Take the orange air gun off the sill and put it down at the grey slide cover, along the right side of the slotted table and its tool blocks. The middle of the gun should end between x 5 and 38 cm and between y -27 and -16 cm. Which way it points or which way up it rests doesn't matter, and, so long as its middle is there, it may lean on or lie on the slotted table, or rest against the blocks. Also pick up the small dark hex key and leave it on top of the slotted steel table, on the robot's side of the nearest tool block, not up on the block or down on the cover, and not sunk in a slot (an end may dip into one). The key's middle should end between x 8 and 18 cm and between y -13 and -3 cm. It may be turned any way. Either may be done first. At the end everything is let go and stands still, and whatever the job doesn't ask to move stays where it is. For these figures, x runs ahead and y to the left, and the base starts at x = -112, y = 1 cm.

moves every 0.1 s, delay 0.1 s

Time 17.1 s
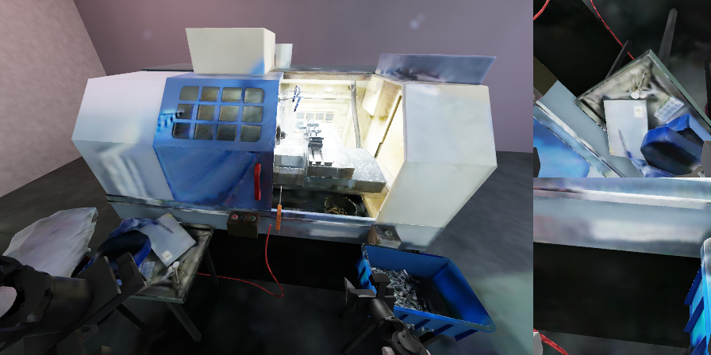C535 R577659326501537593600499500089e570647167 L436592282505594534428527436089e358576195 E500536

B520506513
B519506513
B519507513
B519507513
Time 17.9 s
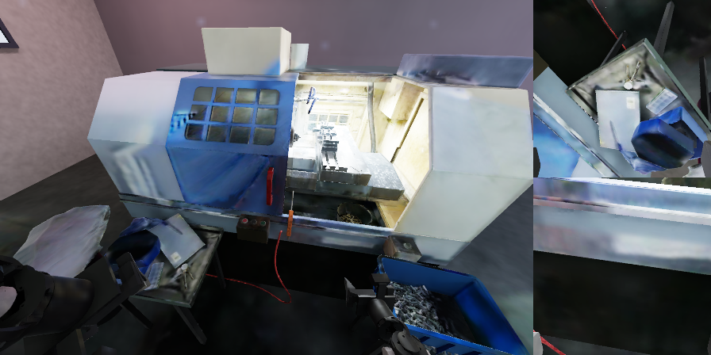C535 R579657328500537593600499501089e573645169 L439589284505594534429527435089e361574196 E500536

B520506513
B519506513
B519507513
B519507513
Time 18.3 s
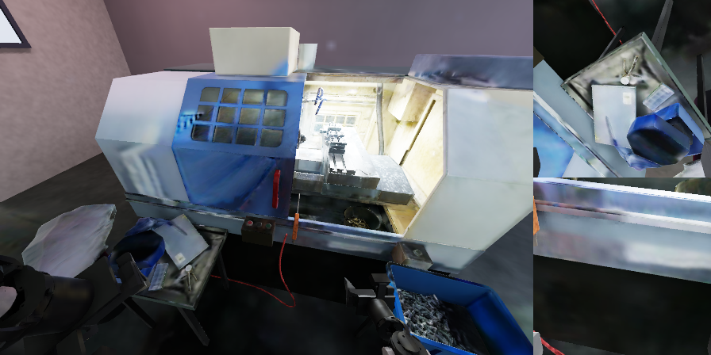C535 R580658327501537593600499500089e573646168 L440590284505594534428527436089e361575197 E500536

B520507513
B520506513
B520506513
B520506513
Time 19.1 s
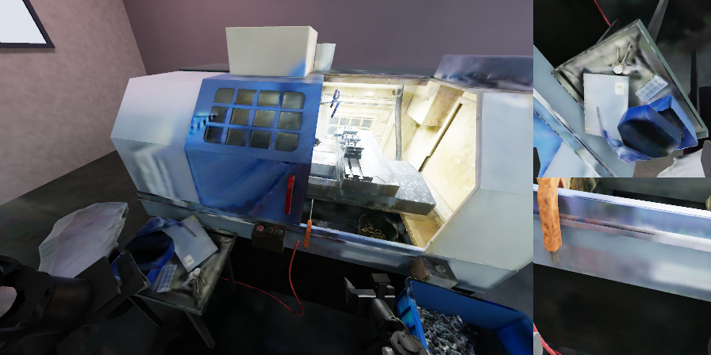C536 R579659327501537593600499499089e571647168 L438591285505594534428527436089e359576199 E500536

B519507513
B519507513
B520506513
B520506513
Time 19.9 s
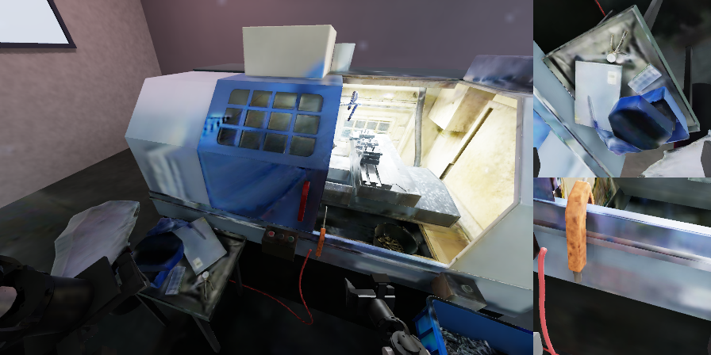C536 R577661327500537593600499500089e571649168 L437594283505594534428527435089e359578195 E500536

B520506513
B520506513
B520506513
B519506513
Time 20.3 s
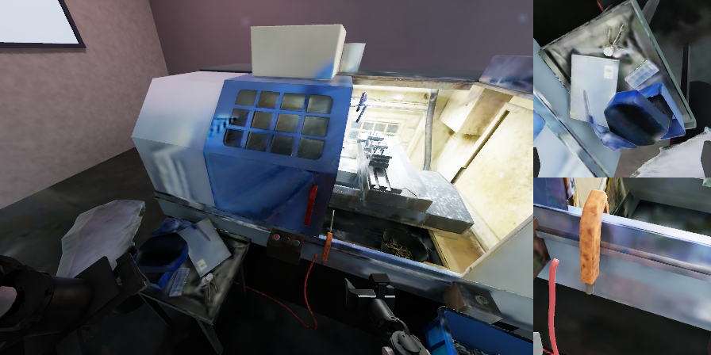C535 R576660325501537593600499499089e569648166 L435592282505594534428527436089e356577196 E500536

B519507513
B519507513
B520506513
B520506513
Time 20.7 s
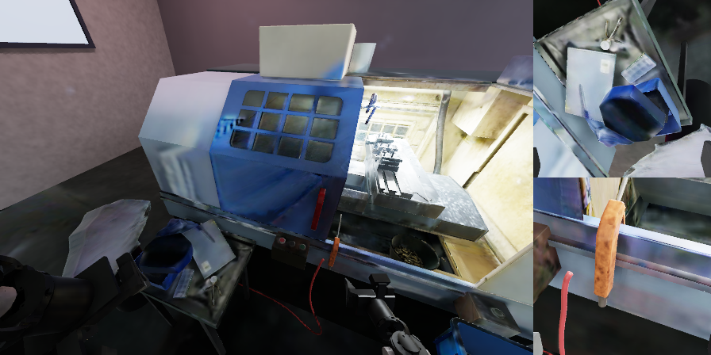C535 R578658326501537593600499500089e571646167 L437591283505594534428527436089e359575196 E500536

B520506513
B520506513
B520506513
B520506513
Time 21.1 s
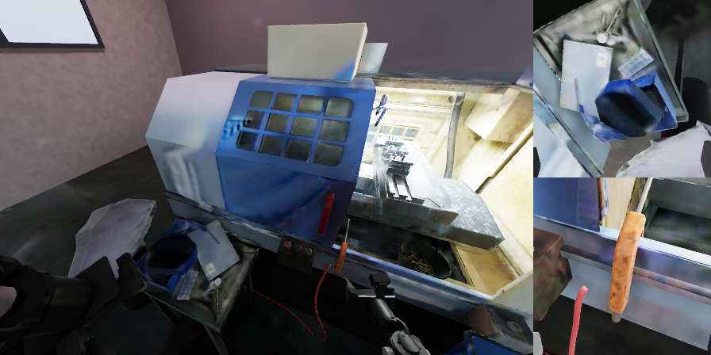C535 R577659327501537593600499500089e570647168 L436592284505594534428527436089e358576197 E500536

B520506513
B520506513
B520506513
B520506513
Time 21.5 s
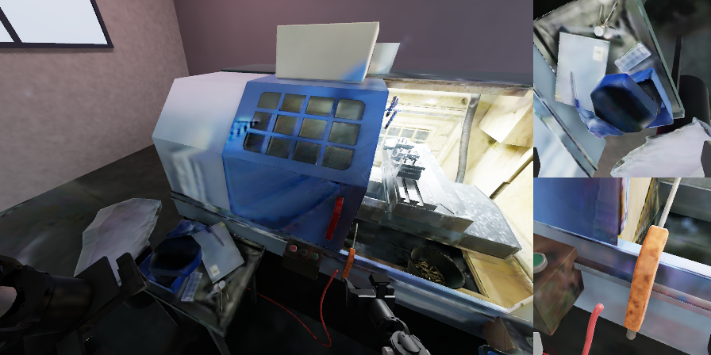C535 R578659327500537593600499500089e572647168 L438592283505594534428527436089e359576196 E500536

B520506513
B520506513
B520506513
B520506513
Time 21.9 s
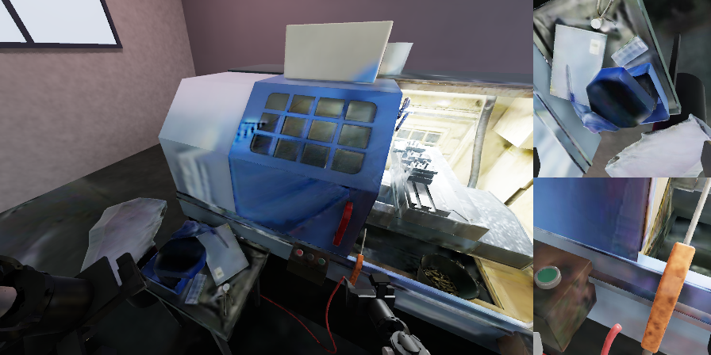C535 R577658326500537593600499500089e571647167 L437591282505594534428527436089e359576195 E500536

B515505509
B510503505
B506502502
hold
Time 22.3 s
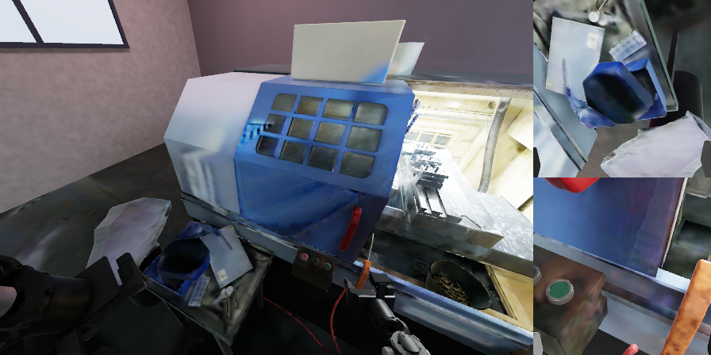C536 R578658328500537593600499500089e572646169 L438591284505594534428527436089e360575196 E500536

hold
hold
E293538
E293538
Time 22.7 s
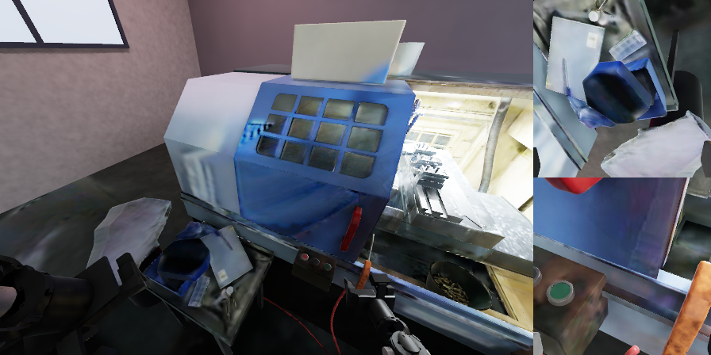C536 R578658328500537593600499500089e572646169 L438591284505594534428527436089e360575196 E495536

E328515
E400499
E467499
hold
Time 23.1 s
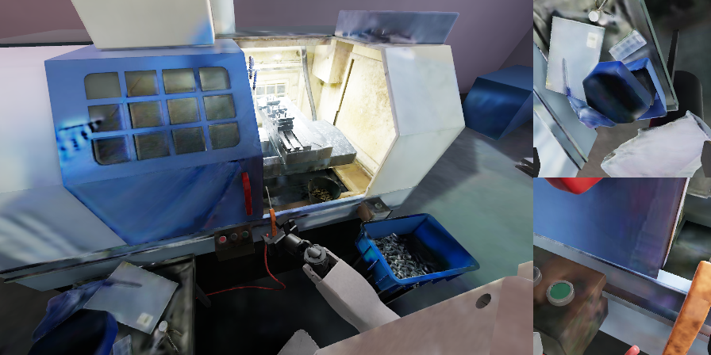C543 R505657351439537570575499566089e604645227 L427589225482594529488527404089e426574108 E459543

hold
R502504503502503501495
R503507505504506502495
R504514508507511504489
R504518508508513505492
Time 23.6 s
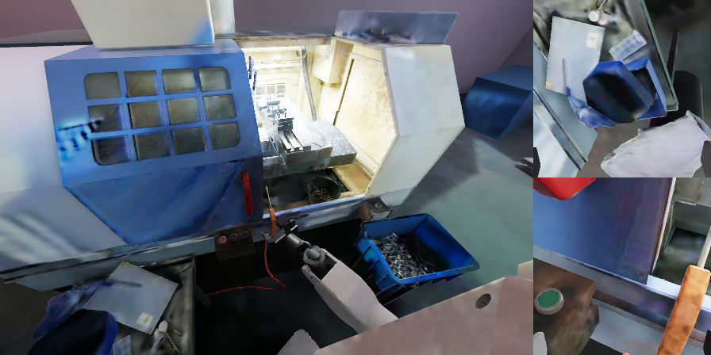C543 R506657353443532576579497561083e603645225 L427589225482594529488527404089e426574108 E459543

R504521508508514506487e491501494
R505520509509514506492e496502502
R505520511509513505487
R506519514509514505492
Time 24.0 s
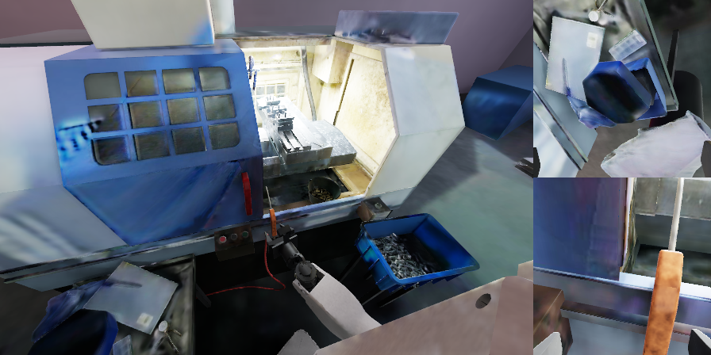C543 R508664356457517589590497544066e598645222 L427589225482594529488527404089e426574108 E459543

R502518518509514505488e484509516
R499520522508513505493e487512527
R495514526506506503495
R497509529503503501500
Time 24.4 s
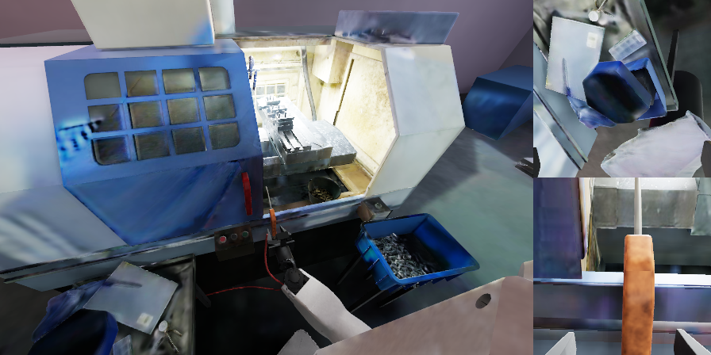C543 R509672363473504596596499527053e592648228 L427589225482594529488527404089e426574108 E459543

R495505525e499508529
R494504523e502507530
R497502516501500500460
R499500507501500500460
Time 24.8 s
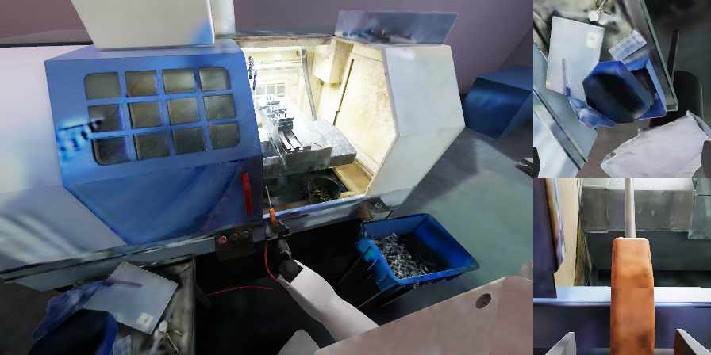C543 R508674372475502597597499525045e590651237 L427589225482594529488527404089e426574108 E459543

R499501501500500500461
R500501500500500500479
R500501499500500500479
R500501500500500500479
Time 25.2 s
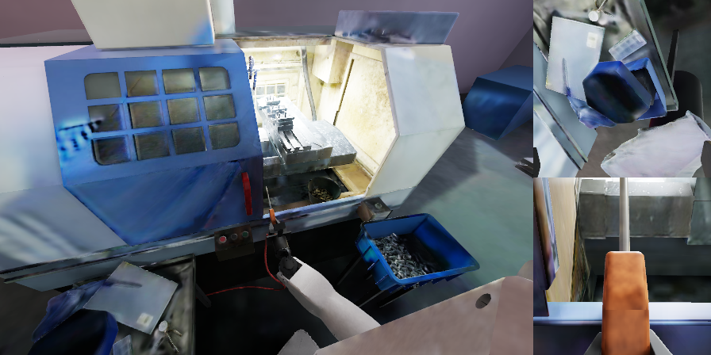C543 R508673374476501597597499524021e590652239 L427589225482594529488527404089e426574108 E459543

R500487500
R499472501
R499456501
R500448501e510499504
R503445502e512499505
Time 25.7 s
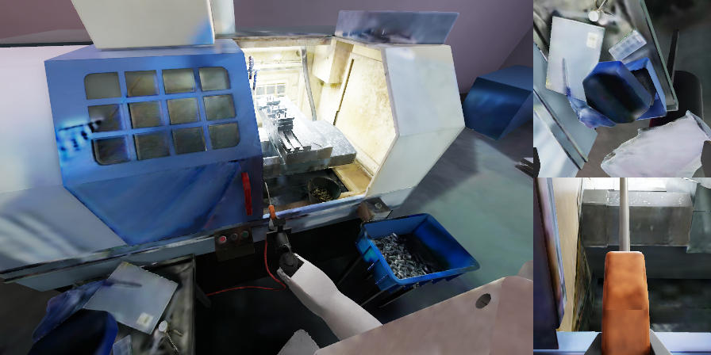C543 R508664373476504597597499524021e591651238 L427589225482594529488527404089e426574108 E459543

R507442504
R509448503
R510454503
R506474502
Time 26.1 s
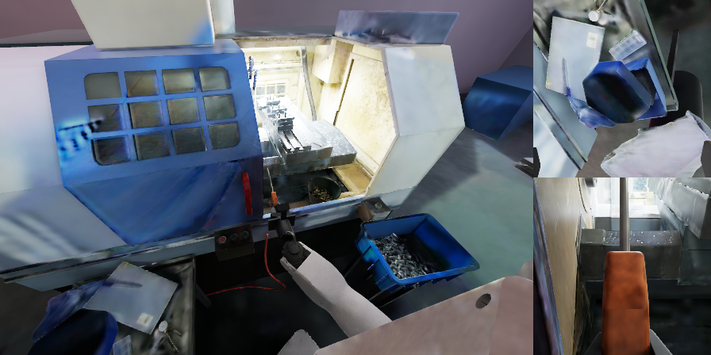C543 R510644374476503597597499524021e594651240 L427589225482594529488527404089e426574108 E459543

R503489501
hold
hold
hold
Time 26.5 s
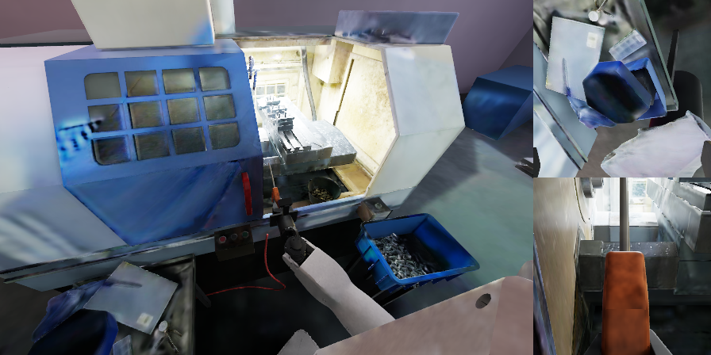C543 R511640375476502597597500524021e595651240 L427589225482594529488527404089e426574108 E459543

hold
R507493507499499502490
R514488513497499504490
R526478524495499507490
R531472529494498509490
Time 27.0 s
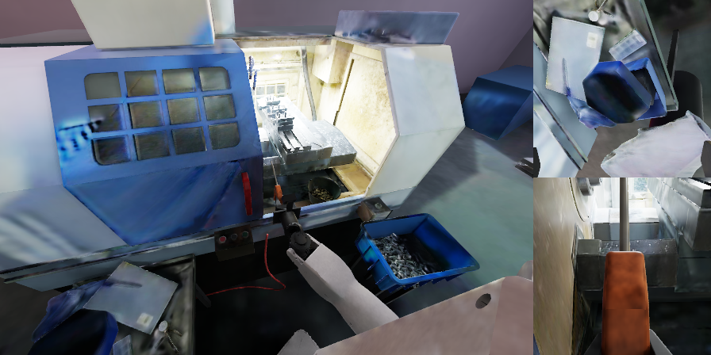C543 R515638378474506596597505526021e596651242 L427589225482594529488527404089e426574108 E459543

R534468533494497510490
R533465534495497510490
R532466534494497511490
R532466534494498511490
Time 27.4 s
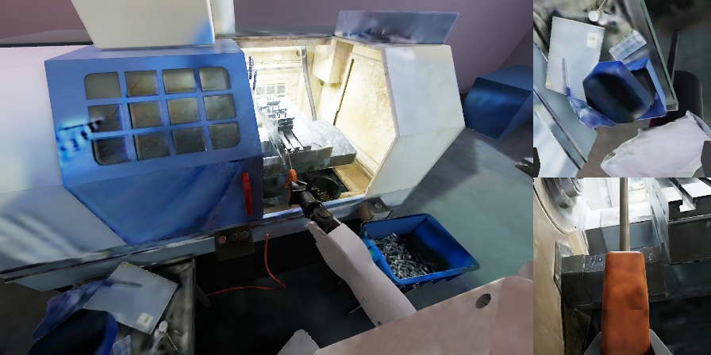C543 R529628391470512595594521527021e597651249 L427589225482594529488527404089e426574108 E459543

R531465534494497511490
R530465534494497511490
R532467537494498511490e485502541
R531470539493498512490
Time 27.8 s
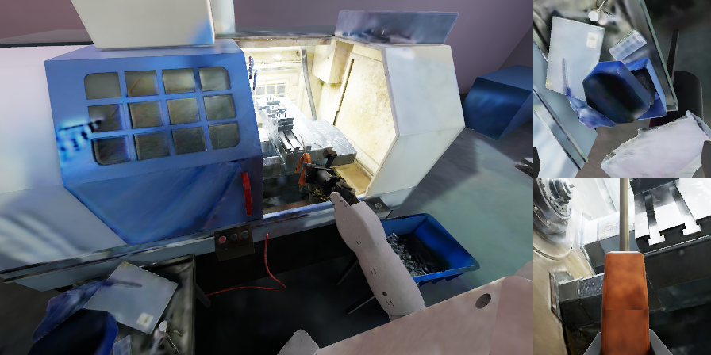C543 R544616405465517592589538527021e595652262 L427589225482594529488527404089e426574108 E459543

R528476543493499514490
R527477546494501514490
R524482550493502515490e493491552
R523485552493503516490e498488552
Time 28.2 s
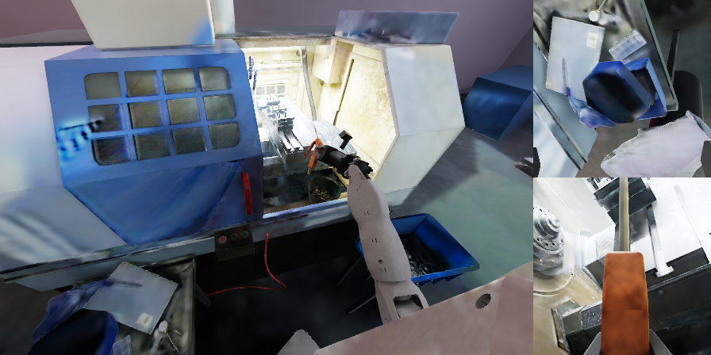C543 R556609422462521590580557521021e588652279 L427589225482594529488527404089e426574108 E459543

R523489555495505515490
R523494556494507515490
R515499556494507517490e484485545
R511501557494507517490e488482544
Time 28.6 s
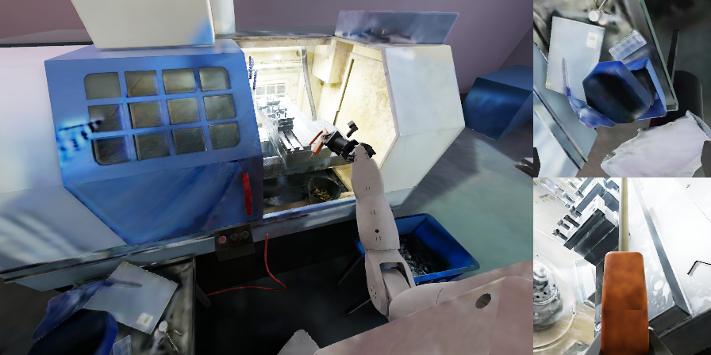C543 R566608443464522591567574508021e583647297 L427589225482594529488527404089e426574108 E459543

R514501557494507515490
R514501557493507514490
R509501558492504512490
R505500559491501510490
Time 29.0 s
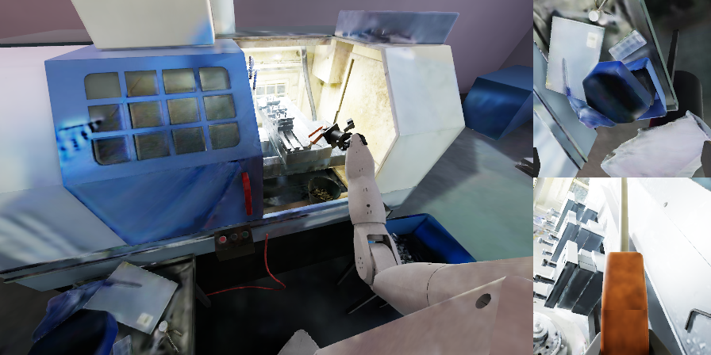C543 R571613464468526591552585493021e578639314 L427589225482594529488527404089e426574108 E459543

R503499560490498506490e505456557
R501499561488496504490e511447560
R499500561487493500490e513435563
R500501563485492498490e511418567
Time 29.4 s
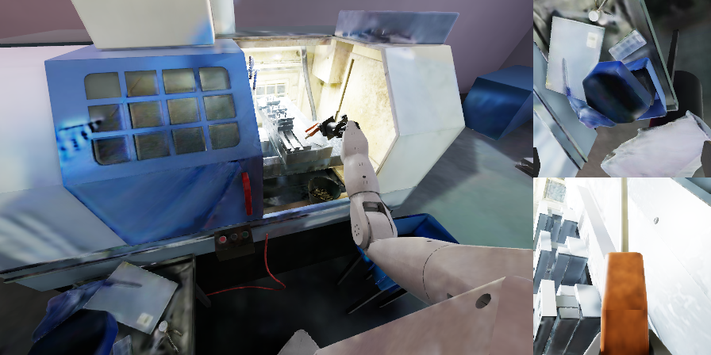C543 R570617484464538585546587481021e578624333 L427589225482594529488527404089e426574108 E459543

R501507553488493498490e510422558
R500514546490493499490e508423551
R504519533492496499490e507439538
R507523522494498500490e506454526
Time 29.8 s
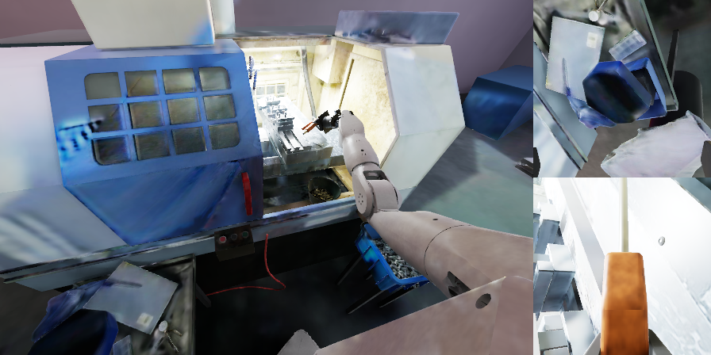C543 R568621499459547578549583475021e580606348 L427589225482594529488527404089e426574108 E459543

R509513512e504472515
R507500505
R501496502
R498498501
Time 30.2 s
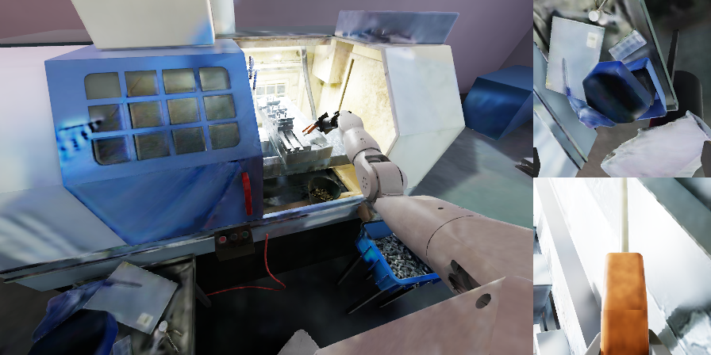C543 R570626503458551575550582472021e581595354 L427589225482594529488527404089e426574108 E459543

R498499500
R498499500
hold
R498499500
R498499500
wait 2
R498499501
R499499501
R499500500501500500514
R499500500501500500513
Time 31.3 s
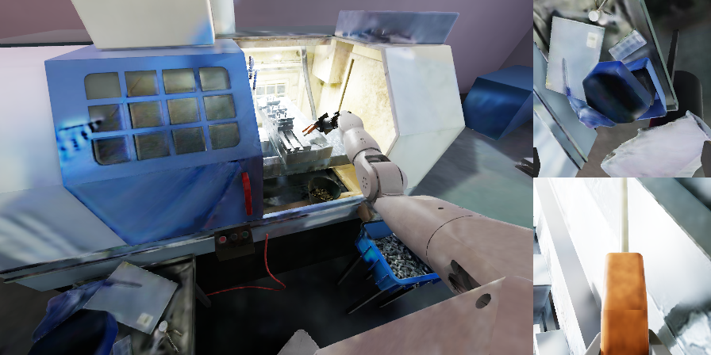C543 R570626503458551575550582472021e581595354 L427589225482594529488527404089e426574108 E459543

R499501500500500500528
R499501500500500500518
R499503500500500500526
R499504500500500500518
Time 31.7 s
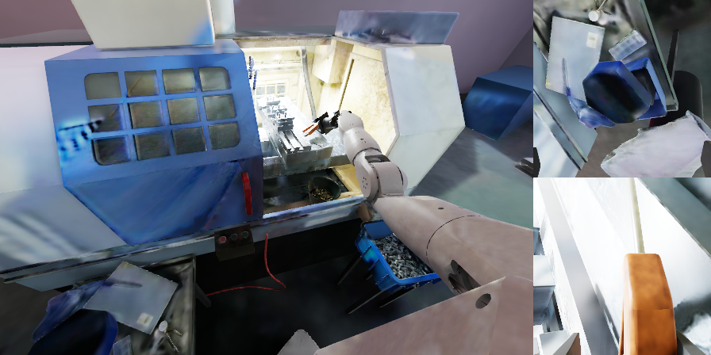C543 R570625503458550576550582473051e581596354 L427589225482594529488527404089e426574108 E459543

R504492492500500499510
R508482484
R501478483505497488500
R490485485508495478500e521523483
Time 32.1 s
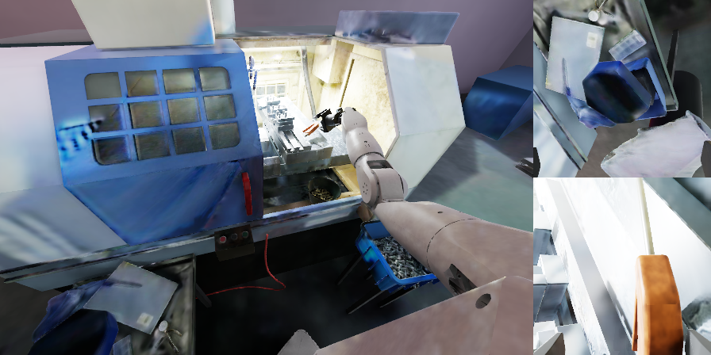C543 R573619500460550577552582474064e583601351 L427589225482594529488527404089e426574108 E459543

R483492490509494473500e522515487
R488497493509495472500
R496496496509495472500
R493493496508493473500
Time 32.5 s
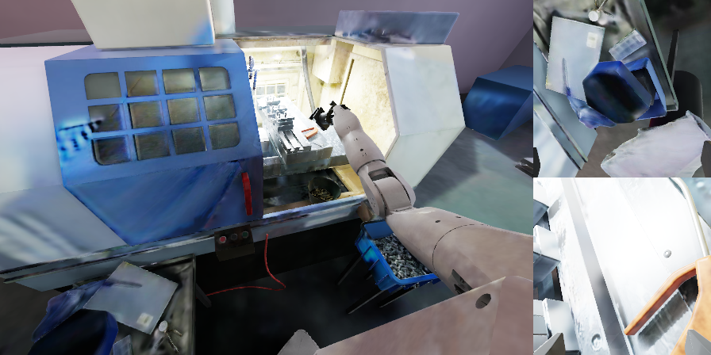C543 R565615496472552580579560489064e589607346 L427589225482594529488527404089e426574108 E459543

R493494496507492473500
R495495495507491473500
R496497494506489473500e529487500
R499498494505489473500
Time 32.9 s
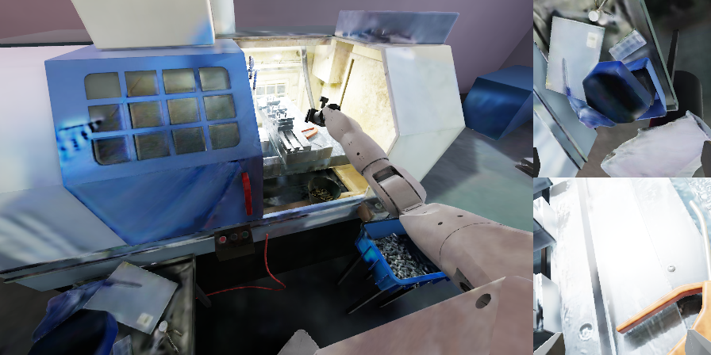C543 R560613494480552583596527505064e597605346 L427589225482594529488527404089e426574108 E459543

R504497494504488473500
R504496493503487473500
R505497493502487474500
R505498493501486475500
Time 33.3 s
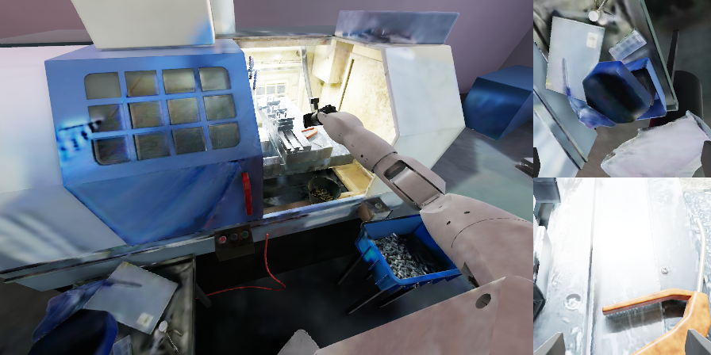C543 R558615491485555582596490525064e607598346 L427589225482594529488527404089e426574108 E459543

R506497492500485475500
R508495492499485475500
R511496492497485476500
R510496492495485477500
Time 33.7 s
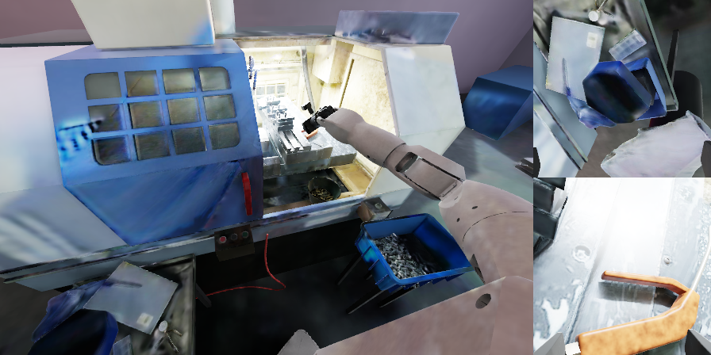C543 R558618486486563577579460547064e615589348 L427589225482594529488527404089e426574108 E459543

R512496491490487480494
R513495490486489482494
R515497488480492486488e492471513
R519499487475495488491e484471516
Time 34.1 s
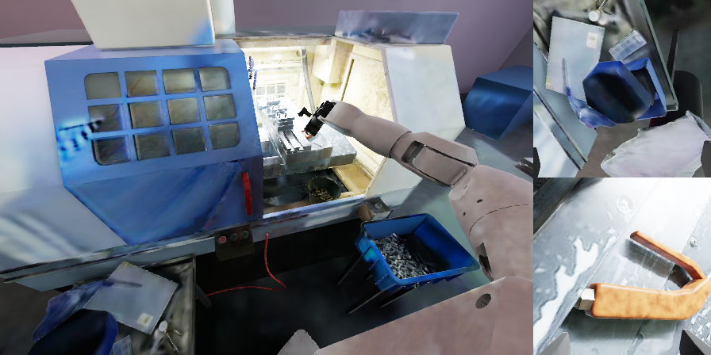C543 R560621480490577563556452568057e617580351 L427589225482594529488527404089e426574108 E459543

R521502485468499492485e472472520
R522502483463502494490e459472523
R521500483462505496488e451474524
R516501482462507498494e441475525
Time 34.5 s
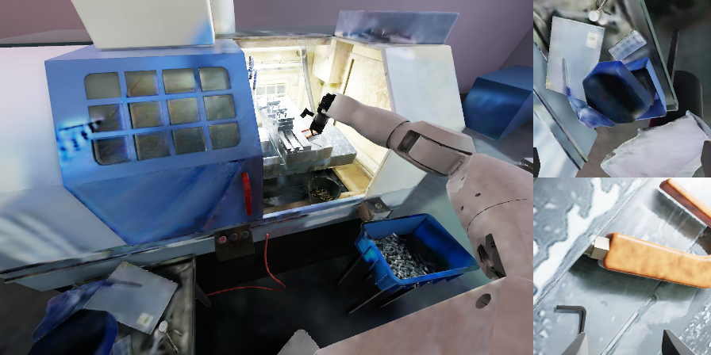C543 R566623477495590542550466579039e612574354 L427589225482594529488527404089e426574108 E459543

R511496486470507499500e450480520
R508491491479506500500e462483515
R504488496488504500500e475488510
R500489502497502500500
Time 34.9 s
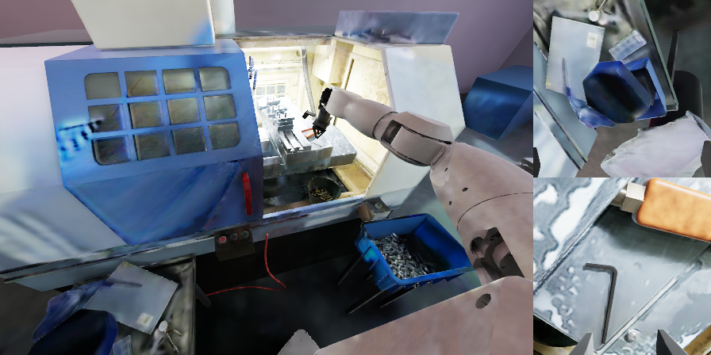C543 R569625472497599515554489583034e601570359 L427589225482594529488527404089e426574108 E459543

R499496503
R501502500
R501503500
R501502500
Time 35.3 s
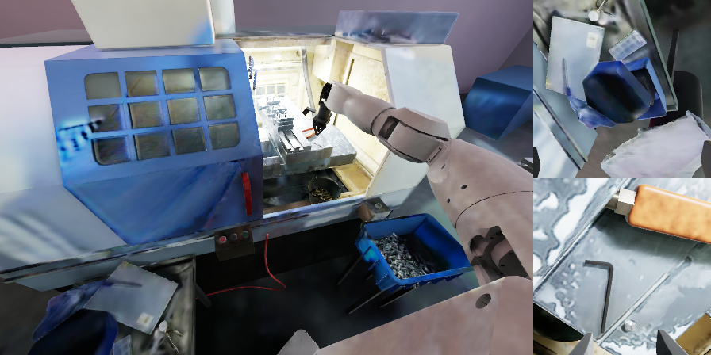C543 R569622473497599515555489583034e598568360 L427589225482594529488527404089e426574108 E459543

R501503500
R500502500
R500502500
R500502500
R501502500
R501502500
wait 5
R500512497496502500500
R499524494492503499500
R496531492490503498500
R490531492490503498500
